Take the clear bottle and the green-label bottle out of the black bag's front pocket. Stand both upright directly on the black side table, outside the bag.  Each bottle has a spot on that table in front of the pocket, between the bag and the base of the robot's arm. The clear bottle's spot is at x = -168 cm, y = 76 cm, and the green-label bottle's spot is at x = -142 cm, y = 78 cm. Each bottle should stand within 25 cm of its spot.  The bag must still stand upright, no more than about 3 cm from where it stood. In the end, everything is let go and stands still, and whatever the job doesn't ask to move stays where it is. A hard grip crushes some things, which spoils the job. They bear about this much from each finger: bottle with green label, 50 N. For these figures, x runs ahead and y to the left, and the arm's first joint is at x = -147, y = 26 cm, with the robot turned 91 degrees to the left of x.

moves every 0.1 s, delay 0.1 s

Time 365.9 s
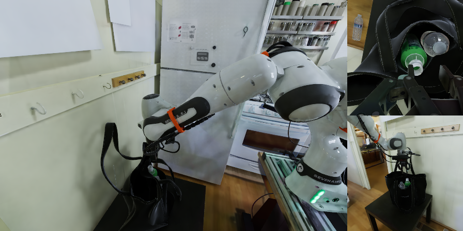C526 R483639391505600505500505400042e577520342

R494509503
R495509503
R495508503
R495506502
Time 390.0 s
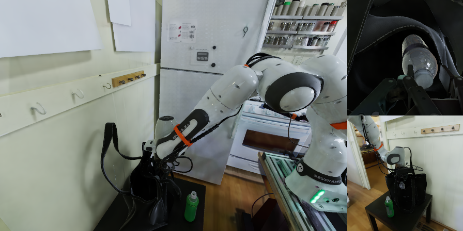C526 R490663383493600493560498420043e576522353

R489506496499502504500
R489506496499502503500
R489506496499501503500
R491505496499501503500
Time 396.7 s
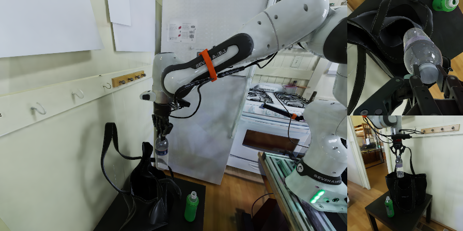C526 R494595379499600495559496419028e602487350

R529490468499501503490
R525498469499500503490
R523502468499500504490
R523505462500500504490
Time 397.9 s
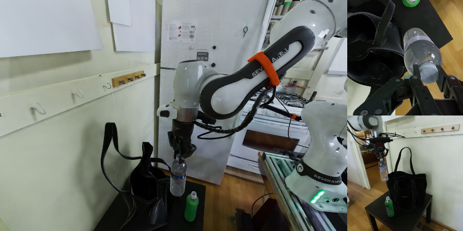C526 R512602350498600494559496419028e617478347

R507527482499501504490
R505533484499501503490
R501538486499501503490
R501545485499501503490
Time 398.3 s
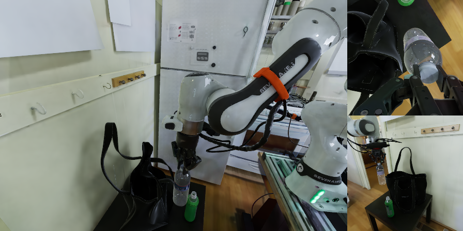C526 R515610346497600493559496419028e615479345

R499537489499500503490
R498540491500499503490
R497542494499499504490
R498547494499499504490
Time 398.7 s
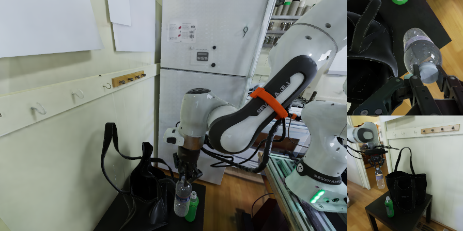C526 R517621342497600493558496419028e610482341

R498538497499499503490
R498541499
R497543500500499503490
R496548500500499504490
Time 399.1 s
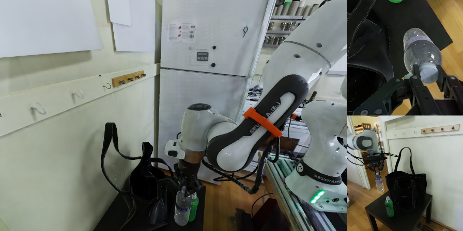C526 R518632339497600493558496419028e604487338

R495539501500499503490
R494542502
R493544502
R492549502500500503490
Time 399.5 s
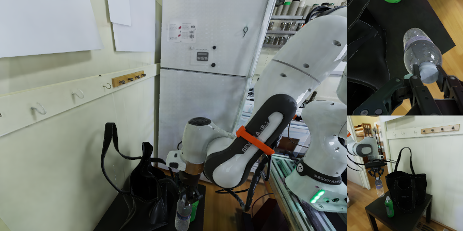C526 R520643338496600493558496419028e598493336

R492540503500500503490
R493543503
R493545503500499503490
R493549503500499503490
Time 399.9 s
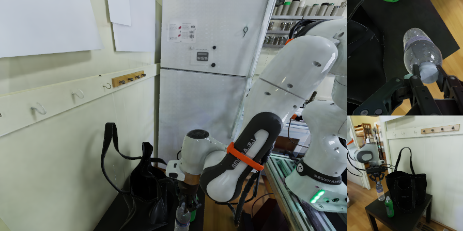C526 R520654337496600493558496419028e592500335

R493541504
R494540505
R493536505
R494534504500500503490
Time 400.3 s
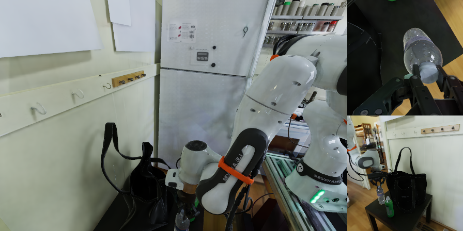C526 R520665337496600493559496419028e586507335

R494531505500500503490
R495527505
R495520505
R496517505
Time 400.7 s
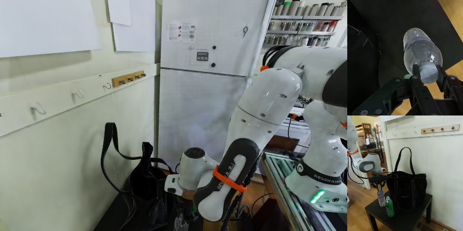C526 R519672337496600493559496419028e583512336

R496515505
R497516505
R497516505
R498517505
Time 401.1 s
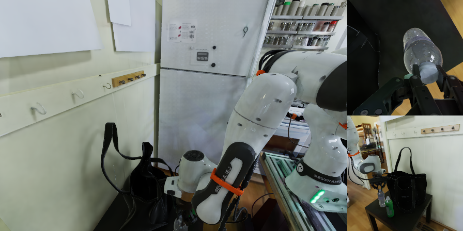C526 R519674337496600492559496419028e581515336

R498516506
R498513506
R498511506
R498508505
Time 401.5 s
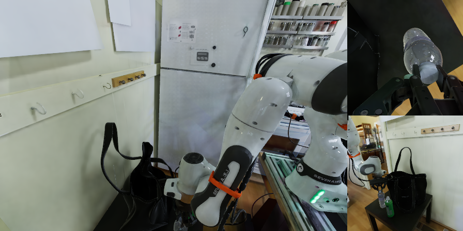C526 R519677337496600492559496419028e580517337

R498507505
R499506505
R499506505
R500506505
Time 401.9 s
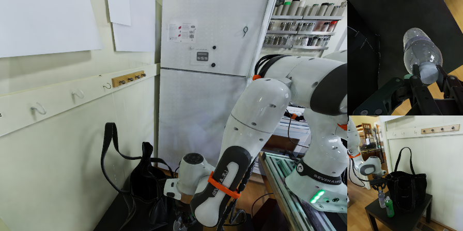C526 R518677337495600492559497419028e580517337

R500505504
R499502502
hold
hold
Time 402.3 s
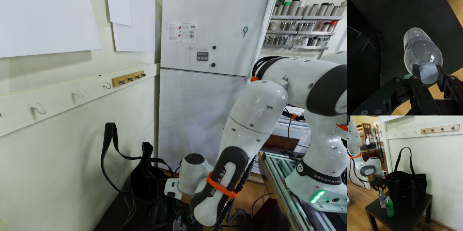C526 R518678339494600493559498419028e579518338

R501500499500500500540
R501500500500500500540
R501499500500500500540
R502498500500500500540
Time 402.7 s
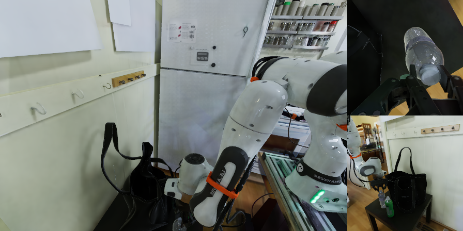C526 R518678338493599493559498419046e579518338

R502490500500500499540
R503482500500500499533
R504464499500500499523
R507448499500500499513
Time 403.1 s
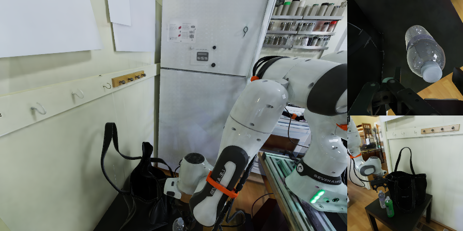C526 R516676339492599493559499419085e581516337

R513437498
R519432497500500496500
R522448497500501496500
R523467498500501495500
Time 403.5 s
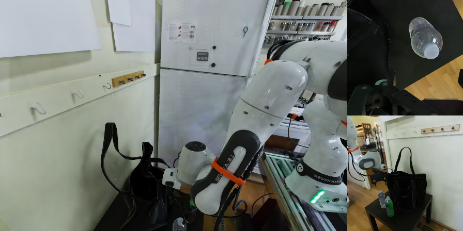C526 R514660338490599492560500420089e586507336

R523484499500502495500
R520495501501502495500
R517498502501501495500
R515497501501501496500
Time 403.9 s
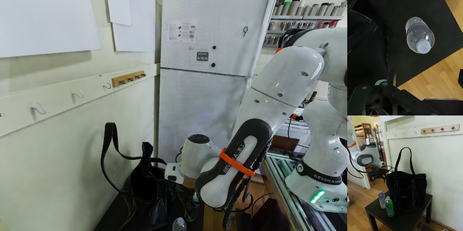C526 R517657338491599492559499420089e590502336

R511496500500501497500
R507495499
R504495499
R501497500
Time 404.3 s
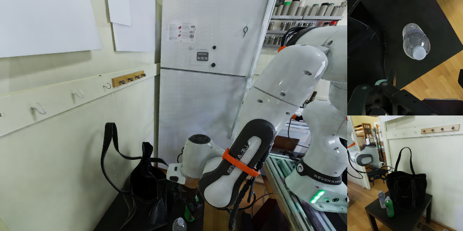C526 R519656338494600492559498419089e590501336

hold
hold
R499502500
R499502500
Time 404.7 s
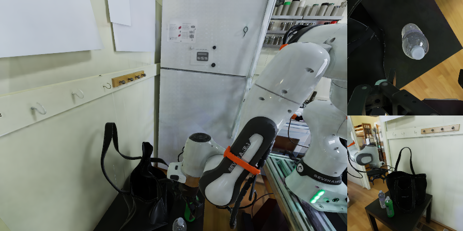C526 R520656338494600492559497419089e591500336

R499502500
R499502500
R499502500
R499502500
R499502500
R499502500
R499502500
R499502500
R499502500
R499502500
R499502500
R498501500
R498500500
R497500500
R497500500
R497500500
hold
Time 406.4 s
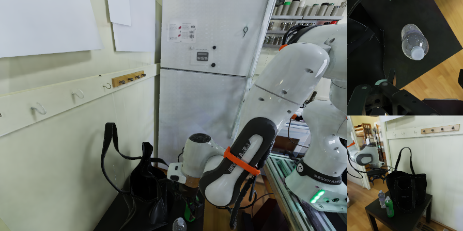C526 R520656338494600492559497419089e591500336

hold
hold
hold
hold
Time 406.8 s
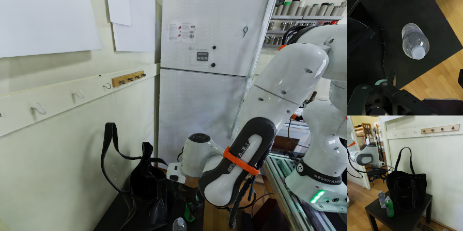C526 R519656338494600492559497419089e591500336

hold
hold
hold
hold
